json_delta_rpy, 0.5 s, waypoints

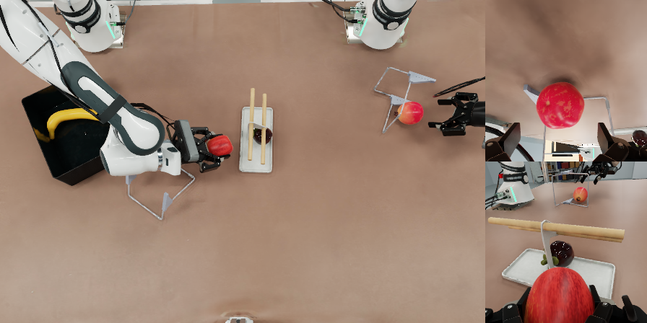R 470 -36 84, -31 84 -45, 94 33 -4, 68. L 360 627 86, -37 -67 -64, 87 -50 1, 90. Camera 869 35 1044, -34 -1 -94, 0 100 -1

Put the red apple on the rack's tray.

{"right": {"position": {"x": 13.8, "y": 9.7, "z": 1.2}, "rotation": {"roll": 3.4, "pitch": -0.6, "yaw": -1.6}, "grip": 0.32}, "left": {"position": {"x": 2.9, "y": 2.5, "z": -5.4}, "rotation": {"roll": 0.1, "pitch": 0.8, "yaw": 0.1}}}
